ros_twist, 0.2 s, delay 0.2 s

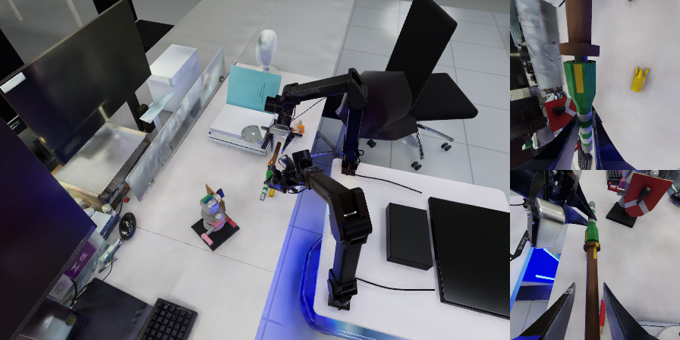R 315 -170 139, 2 75 -66, 100 -2 1, 39. L 317 -11 120, 78 -6 -62, -62 -4 -78, 18. Camera 201 627 1023, 16 -60 -79, -97 -26 0

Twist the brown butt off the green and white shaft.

right_twist: {linear: {x: 0.002, y: 0.035, z: -0.019}, angular: {x: -0.03, y: -0.18, z: 0.02}}
right_gripper: {position: 0.040}
left_twist: {linear: {x: 0.000, y: 0.000, z: 0.000}, angular: {x: 0.00, y: 0.00, z: 0.00}}
left_gripper: {position: 0.000}
